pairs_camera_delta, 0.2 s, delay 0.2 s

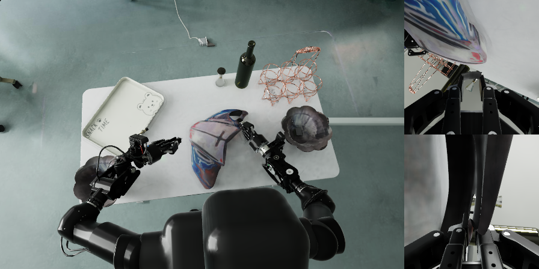R 177 -60 1174, -53 -72 45, -9 -48 -87, 10. L -111 26 1089, 66 -37 65, -74 -17 65, 27. Camera 1166, -1 -31 -95

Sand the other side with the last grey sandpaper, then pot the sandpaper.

R: position x=+0 y=+8 z=+8 rotation rx=-1.3 ry=+0.5 rz=-0.5 grip=-10 | L: position x=-58 y=+18 z=-24 rotation rx=-7.1 ry=-7.6 rz=+5.9 grip=-27
